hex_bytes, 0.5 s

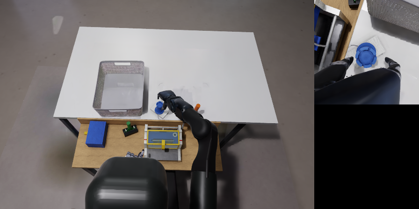R 42 1054 572, -28 95 -10, -32 0 95, 64, tips -18 84 169, -18 163 179, -22 93 113, -40 97 114, -58 100 109. L -56 1061 292, 38 30 87, 39 -91 14, 27, tips -11 109 156, -12 161 164, 3 107 105, 22 112 108, 41 115 108. Camera 1141, 2 88 48, 100 -2 0

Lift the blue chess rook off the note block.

7FF80080A7E180F81F7967FF83E7F17FC76F80E8008008008008008008008008008008008008008008009A5800800800800800800800800800800800800800800800
